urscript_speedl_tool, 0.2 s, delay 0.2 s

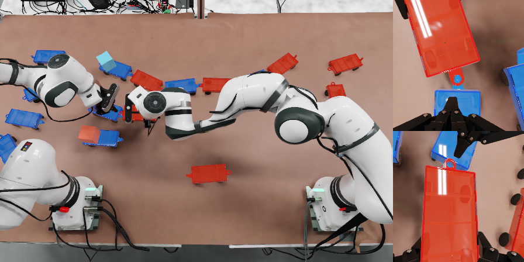R -244 979 447, -31 89 32, 1 -34 94, 69. L -392 982 464, 19 98 -5, -34 2 -94, 0. Camera 1041, -1 94 34, 100 1 0

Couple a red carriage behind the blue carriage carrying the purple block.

speedl(in_tool([-0.004, -0.004, 0.013, 0.00, 0.00, 0.00]), a=5) # right
rq_move(171) # right
speedl(in_tool([0.000, 0.000, 0.000, 0.00, 0.00, 0.00]), a=5) # left
rq_move(254) # left
